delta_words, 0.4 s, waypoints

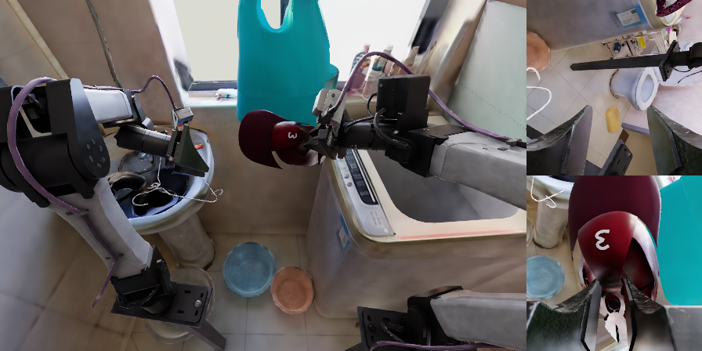R 98 324 419, -83 28 49, 31 -50 81, 24. L -173 400 406, 89 45 9, 44 -77 -47, 57. Camera 1034, -3 73 69, 100 3 0

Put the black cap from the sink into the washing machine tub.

R right 47 up 20 near 4 tipnear 10 cw 9 tipright 8 close 24 L left 30 down 2 away 13 tipnear 2 ccw 5 tipleft 4 open 1
